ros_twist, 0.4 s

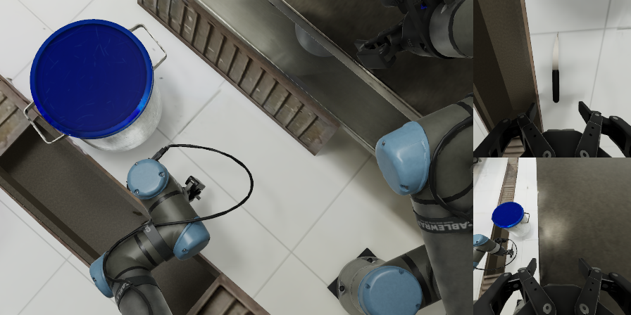R 377 -433 568, 48 -2 -88, -1 -100 2, 87. L 432 -9 53, -17 -1 -98, 7 -100 0, 88. Camera 282 -38 1436, 11 -11 -99, -69 -73 0

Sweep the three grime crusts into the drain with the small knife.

right_twist: {linear: {x: 0.000, y: 0.000, z: 0.000}, angular: {x: 0.00, y: 0.00, z: 0.00}}
right_gripper: {position: 0.087}
left_twist: {linear: {x: 0.000, y: 0.000, z: 0.053}, angular: {x: 0.00, y: 0.00, z: 0.00}}
left_gripper: {position: 0.087}
